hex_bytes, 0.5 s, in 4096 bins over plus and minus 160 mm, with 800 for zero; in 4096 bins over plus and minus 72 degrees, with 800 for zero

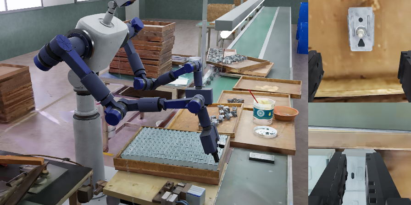R 279 775 1388, 31 94 -11, -31 -1 -95, 10. L 263 746 1862, 10 99 -4, 92 -11 -38, 41. Base. Head 0 58. Camera 876, 0 34 94, 100 0 0

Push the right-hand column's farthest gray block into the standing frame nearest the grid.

7E780987C7FC8027FBE4283180288D7F17F47F0831800800800800800
